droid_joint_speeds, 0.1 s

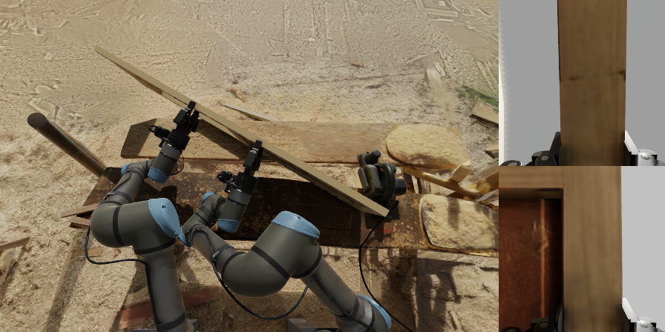R joints -40 -143 -81 101 27 -148, 675 -80 302, 84 -36 40, -33 23 92, 50. L joints -79 -151 -69 70 51 -111, 844 162 305, 79 -47 40, -33 23 92, 51. Camera 224 -39 1081, 43 0 -90, -1 -100 0

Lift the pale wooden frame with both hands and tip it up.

[0.01, 0.00, -0.01, 0.05, 0.03, -0.05, 0.88, 0.01, -0.01, 0.00, 0.03, 0.00, -0.03, 0.87]
